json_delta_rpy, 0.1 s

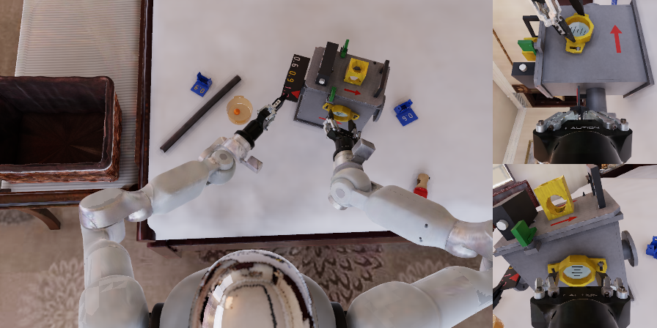R 571 -279 129, 87 -8 -48, -26 -90 -34, 64. L 632 -120 130, 75 -66 0, 0 -1 -100, 4. Camera 51 11 1278, 31 -1 -95, 0 -100 1

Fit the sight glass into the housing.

{"right": {"position": {"x": 0.6, "y": -0.2, "z": 0.6}, "grip": 0.22}, "left": {"grip": 0.00}}
